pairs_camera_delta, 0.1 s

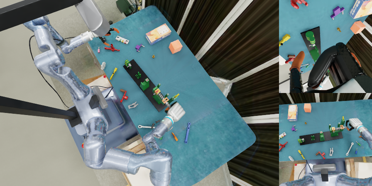R 195 91 895, -37 -42 83, 80 -60 6, 16, tips -34 96 110, -58 111 138, -43 77 79, -57 76 66, -73 78 56. L -186 -379 967, 71 46 54, 67 -66 -33, 101, tips 20 67 139, 30 160 140, 30 83 80, 44 81 69, 59 84 56. Camera 1051, 0 -24 -97

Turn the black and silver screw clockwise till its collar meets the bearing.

R: position x=-3 y=+1 z=+2 rotation rx=-5.4 ry=-7.4 rz=+1.4 grip=-16 index index_x=+0 index_y=+1 index_z=+0 | L: position x=+0 y=+0 z=+0 grip=+1 index index_x=+0 index_y=+0 index_z=+0
